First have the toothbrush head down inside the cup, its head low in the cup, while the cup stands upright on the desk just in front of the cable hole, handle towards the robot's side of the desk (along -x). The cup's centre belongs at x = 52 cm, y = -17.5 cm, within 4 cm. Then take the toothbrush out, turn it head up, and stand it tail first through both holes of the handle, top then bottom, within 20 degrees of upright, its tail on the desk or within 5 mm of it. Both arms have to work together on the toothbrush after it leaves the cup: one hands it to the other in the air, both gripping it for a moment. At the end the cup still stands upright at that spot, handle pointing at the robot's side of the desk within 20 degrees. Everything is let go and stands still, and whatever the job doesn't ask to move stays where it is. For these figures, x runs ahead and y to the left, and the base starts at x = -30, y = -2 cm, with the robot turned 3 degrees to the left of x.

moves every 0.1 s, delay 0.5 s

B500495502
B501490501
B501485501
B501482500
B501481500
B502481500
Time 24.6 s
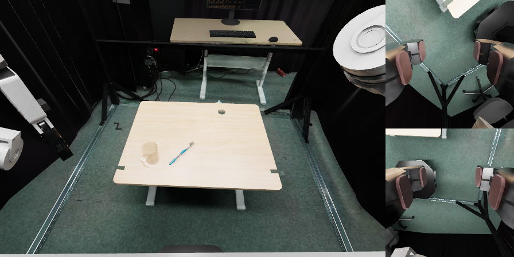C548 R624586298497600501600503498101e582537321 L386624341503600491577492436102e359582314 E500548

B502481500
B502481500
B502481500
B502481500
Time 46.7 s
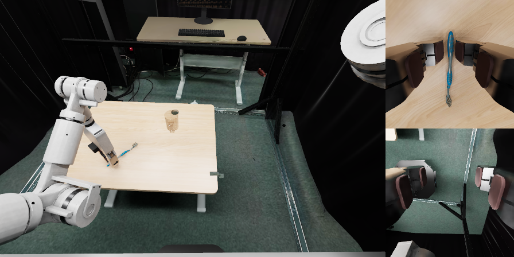C548 R624588301497600501600503498101e583541324 L400700374500600501425499566032e404629300 E500548

L500501500500500500491
L499501500500500500505e505499500
hold
hold
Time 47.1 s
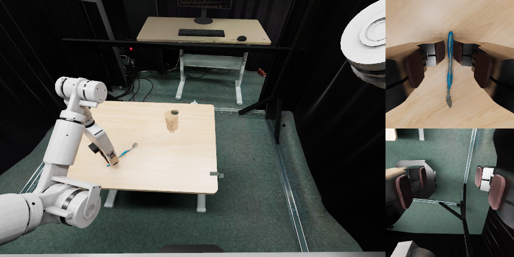C548 R624588301497600501600503498101e583541324 L401701374500600501425499566026e404629300 E500548

hold
hold
L500502500
L500500500
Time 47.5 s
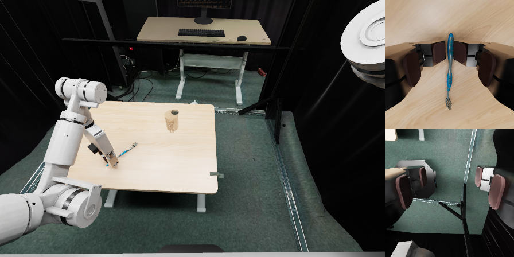C548 R624588301497600501600503498101e583541324 L399701374499600501425499566017e405629300 E500548

L500500500
hold
hold
hold
hold
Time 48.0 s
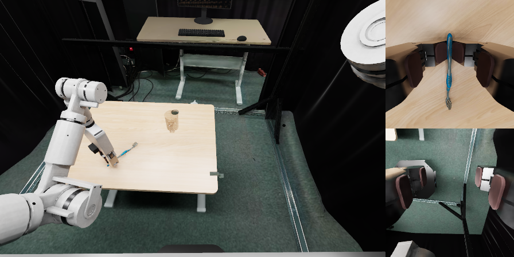C548 R624588301497600501600503498101e583541324 L400701374499600501425499566017e405629300 E500548

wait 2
L500495500
L500491500
L500485501
L500480501
L500484501
L500490501
L500496501
hold
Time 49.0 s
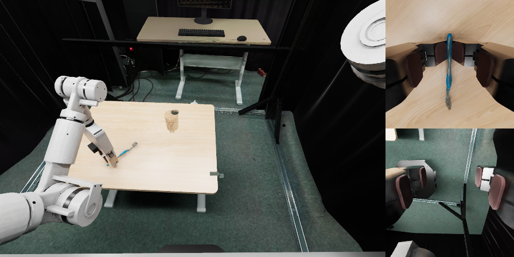C548 R624588301497600501600503498101e583541324 L400699374499600500425499566017e405628301 E500548

hold
hold
L502492502500501501500
L504485504501502501500
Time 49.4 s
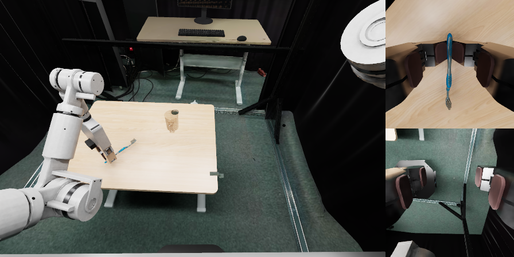C548 R624588301497600501600503498101e583541324 L400693374499600501425499566017e406626303 E500548

L507470508502505503500
L509457511502507504500
L513449516503509506500
L516444519503511507500
L521452524504515509500
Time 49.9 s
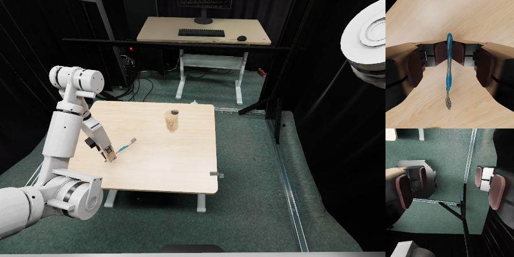C548 R624588301497600501600503498101e583541324 L400691374499600501425499566017e407624305 E500548

L523462527505518512500
L523475525505519513500e503484510
L523484525505520513500e497489508
L521486525505520513500
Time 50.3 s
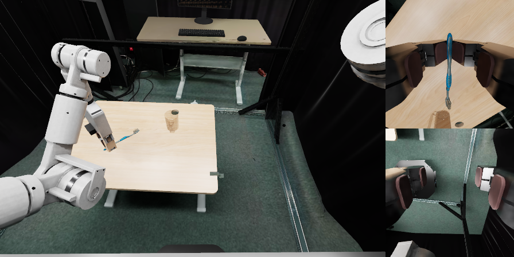C548 R624588301497600501600503498101e583541324 L405672379492600505434491574017e410615311 E500548

L521486525505519513500
L521487525505519512500
L523488524505519512500e494488508
L523488524505519513500e491486509
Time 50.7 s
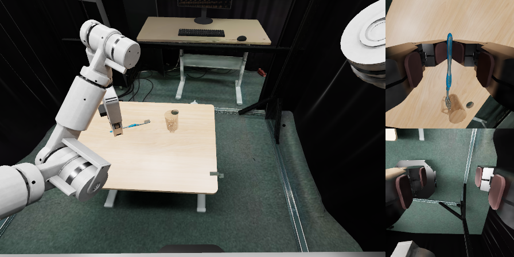C548 R624588301497600501600503498101e583541324 L416657390478596516460476588017e414605317 E500548

L519486526506519514500
L520486525505519513500
L521487524505519512500
L522487525505519512500
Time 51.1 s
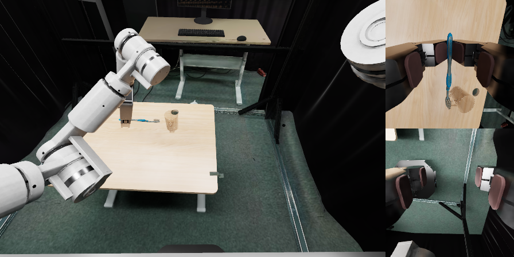C548 R624588301497600501600503498101e583541324 L426652401467589531493465593017e416602319 E500548

L521488525505519513500
L521487524505519512500
L521487524505519512500e499511496
L521487525505519512500e500516494
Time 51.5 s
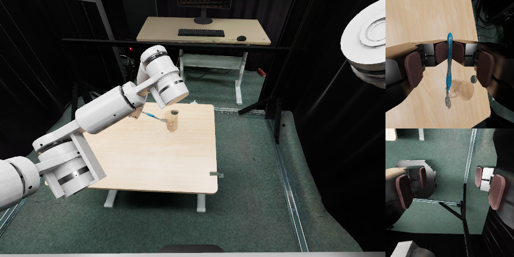C548 R624588301497600501600503498101e583541324 L435646412462579548528460587017e415597321 E500548

L523492523504519512500
L523489523505519512500
L520488524505519512500e487511497
L520487525505519512500e488515495
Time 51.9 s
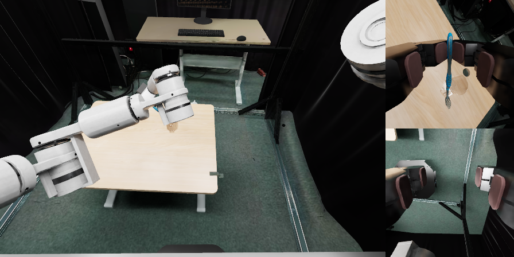C548 R624588301497600501600503498101e583541324 L445640423465567565560463571017e413597322 E500548

L521490523505518512500
L520490524505518512500
L519490524505519512500e481509498
L518499523505518511500e481513495
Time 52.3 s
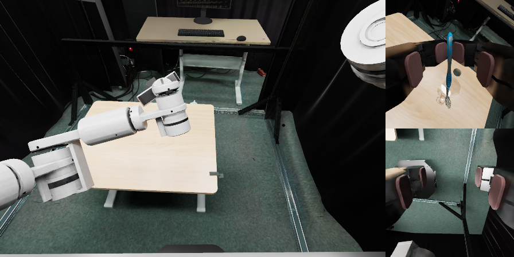C548 R624588301497600501600503498101e583541324 L455634434475556579584472546017e409600321 E500548

L516510521504516510500
L507529510502508506500
L499542500e503533480
L499544493e508539475
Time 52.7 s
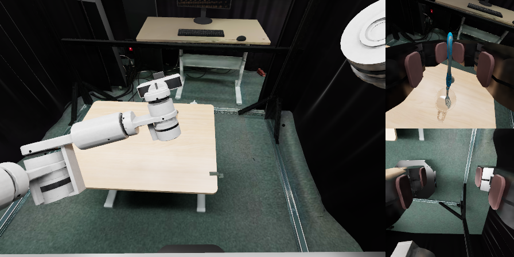C548 R624588301497600501600503498101e583541324 L465629445490547588598488517017e403604320 E500548

L500543489
L499540489
L499538490e505529475
L499535491e509530473
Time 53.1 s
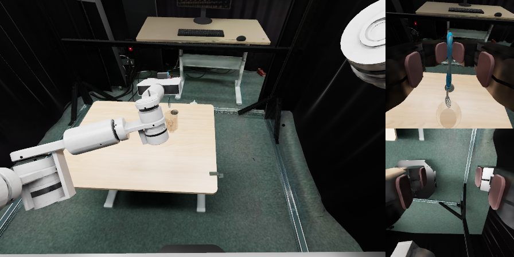C548 R624588301497600501600503498101e583541324 L470634452501541591600499499017e396609318 E500548

L499534491
L499524495
L499515498e509515483
L500507499e510513486
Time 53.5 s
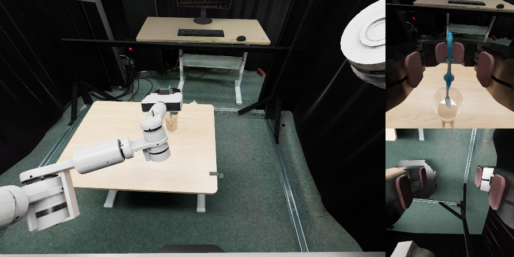C548 R624588301497600501600503498101e583541324 L470651448501541591600499499017e397621309 E500548

L500505498
hold
hold
hold
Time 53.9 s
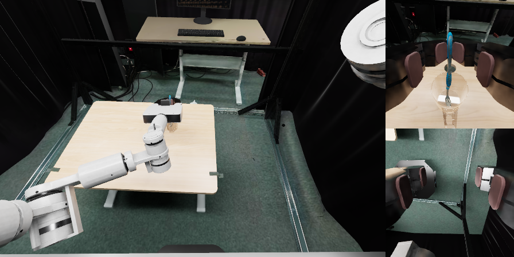C548 R624588301497600501600503498101e583541324 L470663446501541591600499499017e400629302 E500548

L500500500500500500540
L501500500500500500540
L500500500500500500540e509508489
L500500500500500500540e511510487
L501503498499500499525
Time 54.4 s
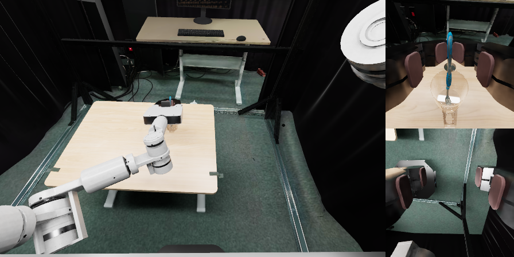C548 R624588301497600501600503498101e583541324 L470664445501542591600499499017e402632299 E500548

L500500500500500500508
hold
Le508507490
Le507506491
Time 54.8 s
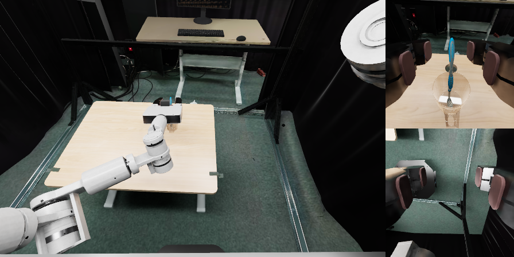C548 R624588301497600501600503498101e583541324 L470664445501542591600500499086e403633297 E500548

L500502499
hold
hold
hold
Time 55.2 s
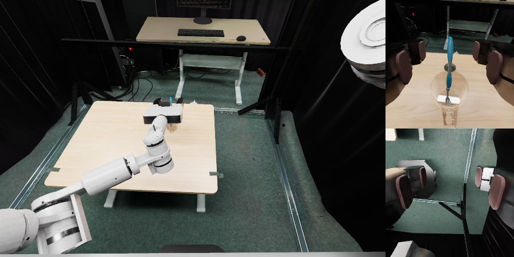C548 R624588301497600501600503498101e583541324 L470664445501542591600499499101e404634296 E500548

hold
hold
hold
hold
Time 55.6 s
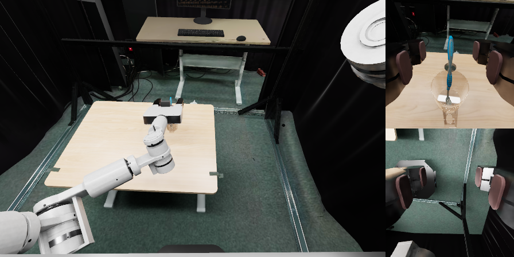C548 R624588301497600501600503498101e583541324 L470664445501542591600499499101e405635295 E500548

hold
hold
hold
hold
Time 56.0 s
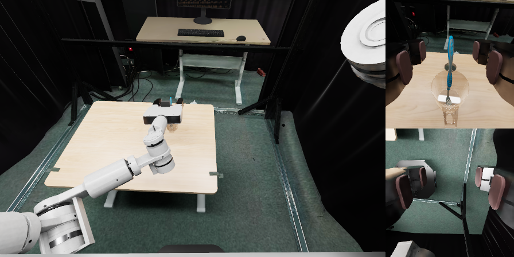C548 R624588301497600501600503498101e583541324 L470664445501542591600499499101e406635295 E500548

L500503503498501501500
L501506506497501501500
L501505506497500500467
L501505506496500500467
L501502504498500500481
L500500502500500500483
L500501501500500500492
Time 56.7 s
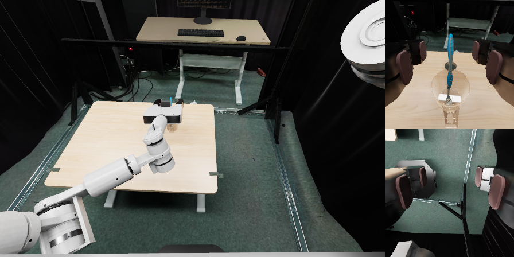C548 R624588301497600501600503498101e583541324 L470665446501544590600500498101e406635295 E500548

L500501501500500500492
L500500501500500500496
L500501501500500500492
L500501501500500500495
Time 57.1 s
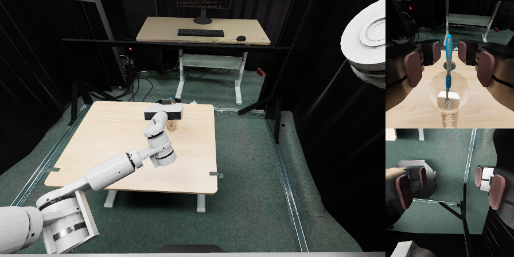C548 R624588301497600501600503498101e583541324 L471666448502547588600500498046e408632298 E500548

L499501501500500500494
hold
hold
L501495503
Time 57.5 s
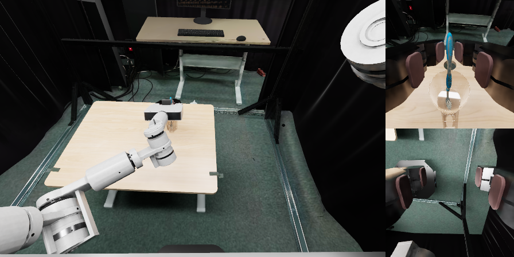C548 R624588301497600501600503498101e583541324 L471667448502547588600500498029e408632298 E500548

L501489505
L500488505
L500490504
L500495502
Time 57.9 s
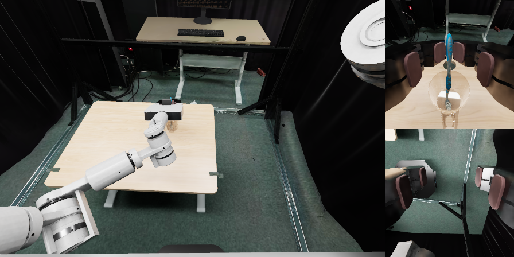C548 R624588301497600501600503498101e583541324 L471667448502547588600500498019e408632298 E500548

hold
hold
hold
R497508497499500501500 L500492501
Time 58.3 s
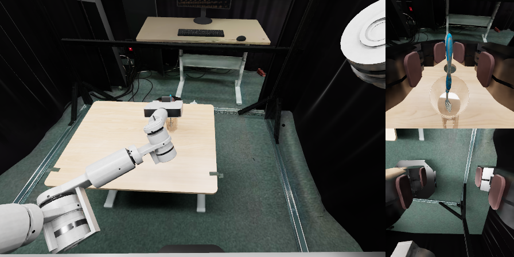C548 R624588301497600501600503498101e583541324 L471664450502547588600500498019e408631299 E500548

R494515494498501503500 L500484501
R488529489496502506500 L501467502
R484541484495502508500 L501454502
R480549480493502509500 L501443503
R477553478492503510500 L501437503e500472525
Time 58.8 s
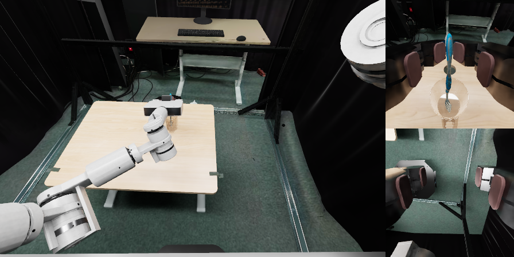C548 R624589301497600501600503498101e582542324 L471662450502547588600500498019e408630300 E500548

R476555477492503511500 L505446493506506498500e477494510
R476554477493503511500 L509456484512513498500
R466551479493502513500e454442473 L508482476513516498500
R461548481494502515500 L509496472514517497500
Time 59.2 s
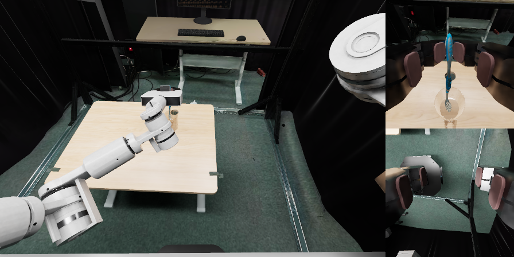C548 R618603295487599495599513494101e580549324 L470647451501547588600501498019e409626304 E500548

R461546477493505515500e504460492 L509503471514518497500e444533449
R454539477493505517500e516477503 L506507472514517498500e448523446
R445525480493506519500 L506505472514517497500
R444519478491508519500 L507505472514518498500
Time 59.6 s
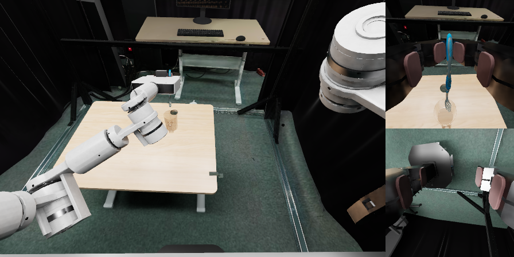C548 R609626285471594484595527486101e568549320 L474625447515536592599498485019e399626304 E500548

R442513484492509519500e526519514 L507503472514517498500
R440509488493510518500e526517511 L505504475514516497500
R437505496494511518500 L505504476513516497500
R437504502494512518500 L506503476513517497500
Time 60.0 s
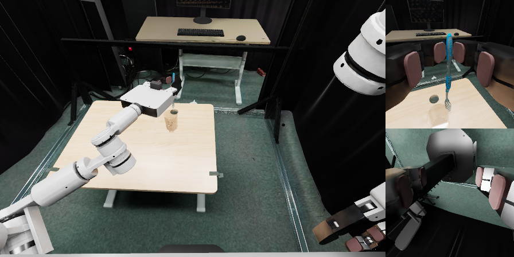C548 R590644276449583477585546476101e569539318 L480622434542513590591501458019e377639286 E500548

R439502507495513517500 L508500476514517496500
R439500511495513517500e516526505 L508499477513516496500
R442499520495513516500e515525504 L507498482510513497500
R445499528495514516500 L505498487509510498500
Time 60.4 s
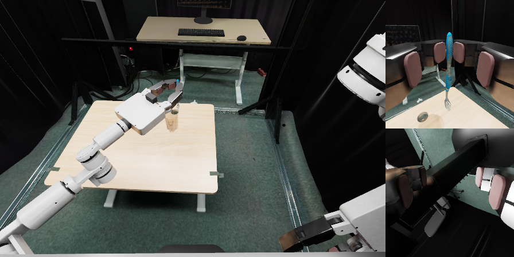C548 R565649270425562478565564460101e579549324 L485622421566492575575510435019e372646270 E500548

R450499534495514516500 L504499491506507499500
R454500540495515515500 L503499495504505499500e499488518
R459500545496515514500 L502499498502503500500e499491511
R463499549496515513500
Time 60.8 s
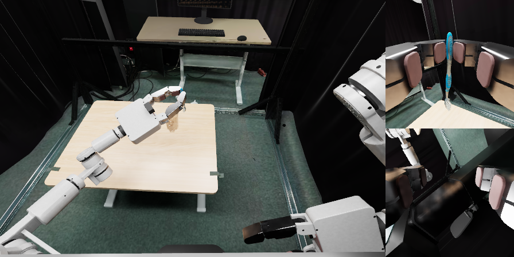C548 R538650275409540491538574445101e585562326 L490623409582476552557522421019e378646273 E500548

R470499554496514513500
R476499556495514513500
R484500558495515512500
R489500559496514511500
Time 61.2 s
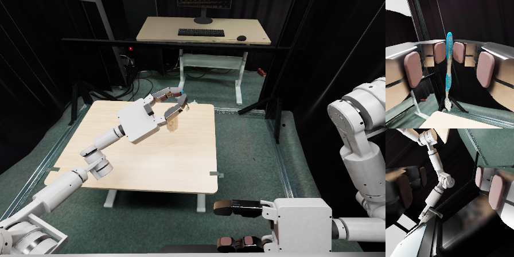C548 R517650291402517510507575434101e589575326 L492622406586470541549528417019e379642281 E500548

R495500562496514510500
R500499562496514511500
R505500561496513510500e504514495
R508500561496512509500e503511496
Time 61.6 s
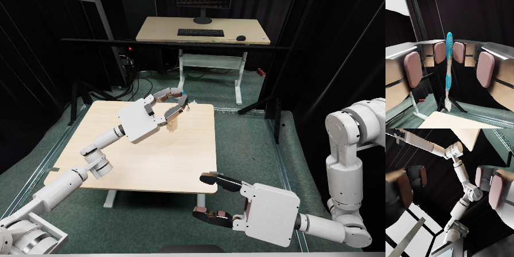C548 R504650316405500531477568431101e592584325 L492622405586470541549528417019e378642282 E500548

R510499560496512509500
R513499560496512509500
R514500561497512509500
R513500561497512509500
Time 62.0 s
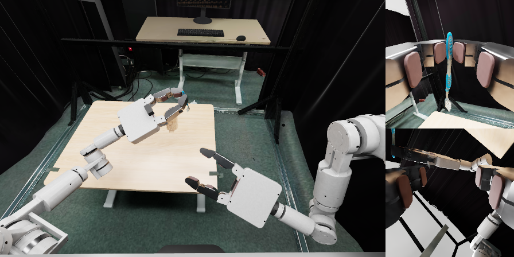C548 R503650343415488551452558434101e596591324 L492622405586470541549528417019e378642282 E500548

R507498559496510508500
R500495558497509507500
R490491546499506504500
R481490533
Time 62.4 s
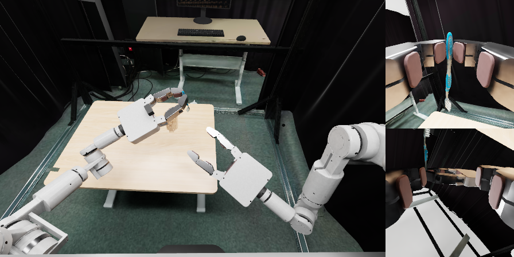C548 R508650370428480566433546441101e598595323 L492622405586470540549528417019e378642282 E500548

R484492522
R490494514
R495497506e504501499
R499498501e506502499
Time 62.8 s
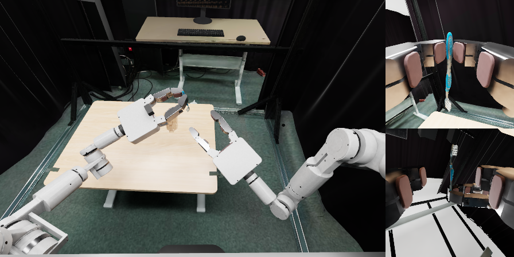C548 R510649395441477577421535450101e598597322 L492622405586470541549528417019e378642282 E500548

R501498501
hold
hold
hold
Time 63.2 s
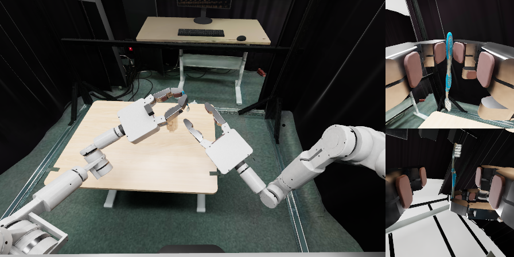C548 R504646403442476578420535451101e595596323 L492622405586470541549528417019e378642282 E500548

R498500503500498499500
R495500506500496497500
R490498512501492494475
R486497517501489493475
R485494519501491494480e508483505
R483494519501494495484e506490503
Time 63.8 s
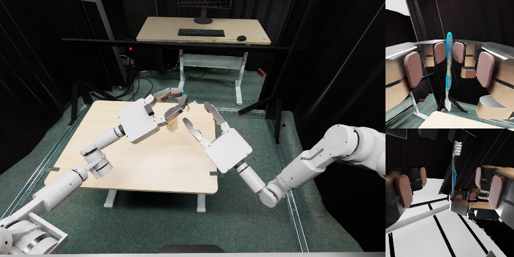C548 R503646404441476577421535450101e596595323 L492622405586470541549528417019e378642282 E500548

R488494516501498498488
R491495510501500500489
R494498505
R498500501e504502500
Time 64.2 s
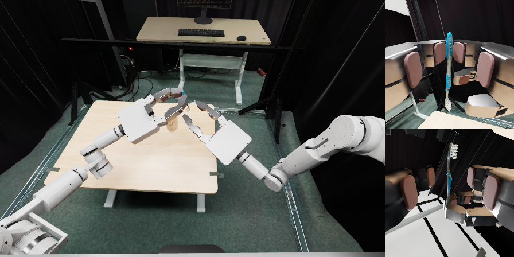C548 R498646409430482569431541441063e597589325 L492622405586470541549528417019e378642282 E500548

Re505501500
hold
hold
hold
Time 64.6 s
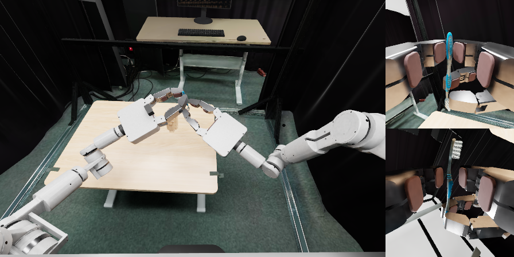C548 R493644415427483566434544439041e598586326 L492622405586470541549528417019e378642282 E500548

hold
hold
R498497502
R496494504
